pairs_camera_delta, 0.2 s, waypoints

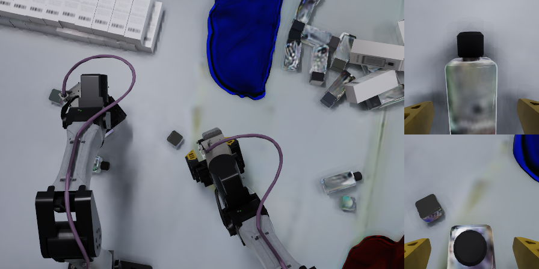R 17 33 1198, -31 -58 75, 92 -38 8, 71. L -256 -31 1248, -16 -2 99, 77 -62 12, 71. Camera 1259, 0 -18 -98

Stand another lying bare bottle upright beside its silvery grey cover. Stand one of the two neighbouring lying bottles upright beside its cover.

R: position x=+16 y=+47 z=-22 rotation rx=-8.4 ry=-2.4 rz=+16.5 grip=+1 | L: position x=+2 y=-4 z=-25 rotation rx=-5.6 ry=+3.8 rz=+0.2 grip=+1
